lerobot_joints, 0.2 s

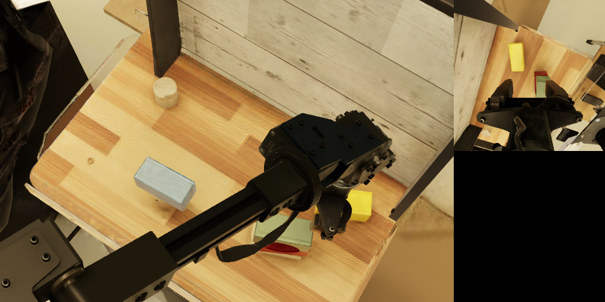R joints -18 10 14 2 66 -133, 309 -98 117, 1 0 -100, -92 -40 -1, 51. Camera 84 -123 771, 30 20 -93, 55 -84 0
{"j1.pos": -18.5, "j2.pos": 9.8, "j3.pos": 13.9, "j4.pos": 2.0, "j5.pos": 66.2, "j6.pos": -132.9, "grip.pos": 98}

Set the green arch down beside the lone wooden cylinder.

{"j1.pos": -16.1, "j2.pos": 1.5, "j3.pos": 24.8, "j4.pos": 1.8, "j5.pos": 63.0, "j6.pos": -129.2, "grip.pos": 100}
